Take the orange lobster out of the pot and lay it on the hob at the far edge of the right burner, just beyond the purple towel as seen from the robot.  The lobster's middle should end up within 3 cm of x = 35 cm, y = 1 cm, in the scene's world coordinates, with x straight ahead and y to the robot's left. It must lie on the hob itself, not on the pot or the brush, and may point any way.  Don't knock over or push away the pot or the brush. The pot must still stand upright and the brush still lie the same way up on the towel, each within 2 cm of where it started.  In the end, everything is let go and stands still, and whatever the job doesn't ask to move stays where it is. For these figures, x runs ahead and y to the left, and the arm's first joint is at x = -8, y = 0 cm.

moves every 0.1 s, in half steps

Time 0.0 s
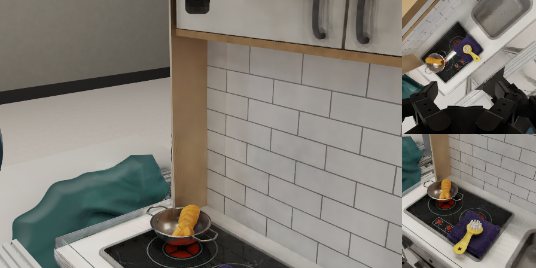C518 R503511373500600502497502400085

R492528518503516497500
R486556538507532494500
R478584556513554493500
R473604570519570492500
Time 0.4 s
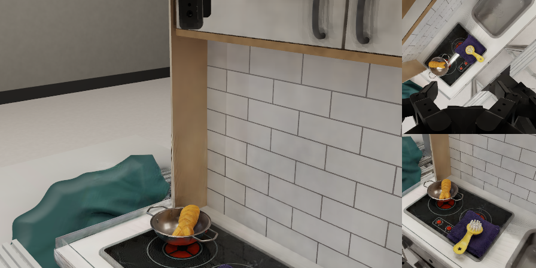C518 R503516376502600504486505401085

R470610573523582493492
R470612573525588492492
R469610571528590496486
R471608568528590496486
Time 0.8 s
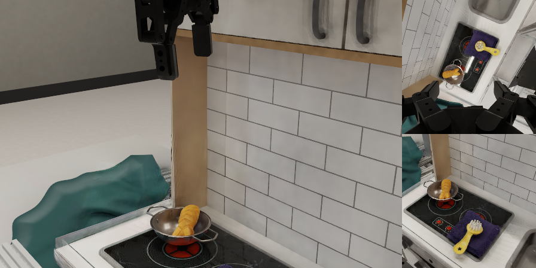C518 R500529385509599512453515413079

R472606566531590499483
R474604564533590501488
R475604561533590502484
R477606559536590504487
